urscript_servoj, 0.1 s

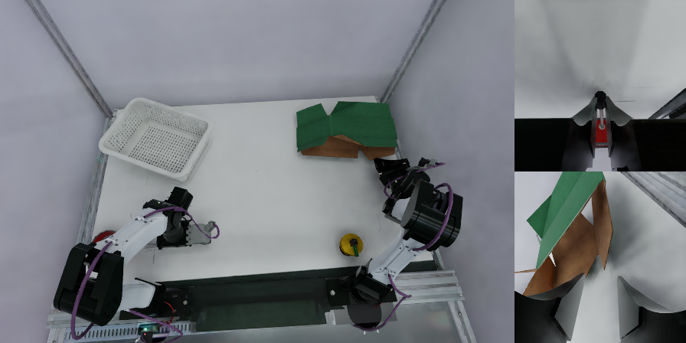R joints -32 108 33 59 -23 45, 410 -463 57, 95 -15 -26, -30 -60 -74, 45. L joints -21 80 39 -51 -4 67, 178 289 18, -3 9 -100, -100 -4 3, 13. Camera -85 13 959, 48 -3 -88, -6 -100 0
servoj([-0.5626, 1.8788, 0.5742, 1.0352, -0.3929, 0.7778]) # right
rq_move(129) # right
servoj([-0.3627, 1.3982, 0.6812, -0.8973, -0.0736, 1.1665]) # left
rq_move(218) # left

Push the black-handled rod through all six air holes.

servoj([-0.3307, 1.3699, 0.6654, -0.8961, -0.0706, 1.2152]) # left
rq_move(255) # left
